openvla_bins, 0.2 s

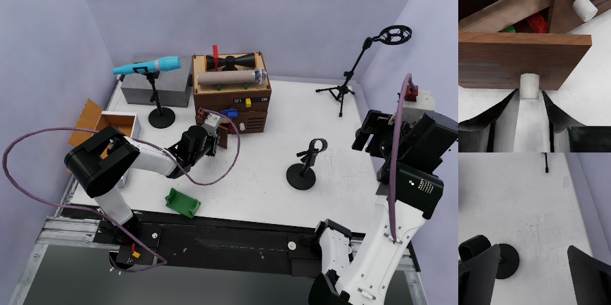R 367 -46 636, 20 -56 80, 98 20 -10, 67. L -54 -49 938, 41 -50 76, 90 37 -24, 18. Camera 849, 2 -53 -85

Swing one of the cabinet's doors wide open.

128 128 128 128 128 128 200 116 134 125 124 142 153 15
